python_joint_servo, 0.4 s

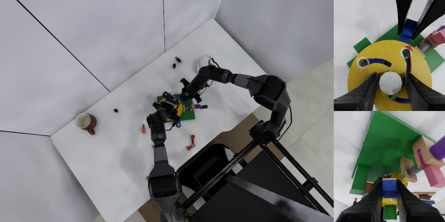R joints 17 119 -80 37 51 86, 382 -93 89, 2 51 -86, -100 5 0, 18. L joints -31 119 -86 -28 41 59, 384 0 104, 15 -46 -87, -95 -32 1, 41. Camera 240 140 1022, 15 -12 -98, -63 -78 0
right.servo_j([0.304, 2.077, -1.390, 0.649, 0.890, 1.496])
right.gripper.move(0.018)
left.servo_j([-0.544, 2.084, -1.504, -0.482, 0.719, 1.033])
left.gripper.move(0.041)

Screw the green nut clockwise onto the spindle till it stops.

right.servo_j([0.308, 2.070, -1.382, 0.643, 0.883, 1.520])
right.gripper.move(0.004)
left.servo_j([-0.610, 2.020, -1.405, -0.308, 0.541, 0.584])
